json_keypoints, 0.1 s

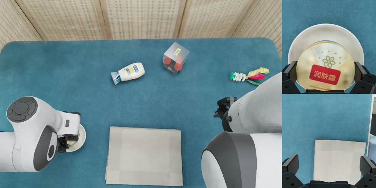R 342 -239 331, 4 -1 -100, -100 -2 -4, 85. L 377 250 86, 0 0 -100, -100 -2 0, 74. Camera 236 -24 863, 38 0 -93, 1 -100 1
{"right": {"points": [337.2, -238.2, 450.4, 394.4, -237.8, 332.6, 289.6, -239.9, 328.5]}, "left": {"points": [376.8, 250.4, 206.4, 329.8, 249.5, 86.5, 423.3, 251.1, 86.3]}}

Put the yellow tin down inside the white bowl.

{"left": {"points": [377.1, 249.3, 195.3, 349.9, 248.9, 75.4, 403.6, 249.7, 75.2]}}
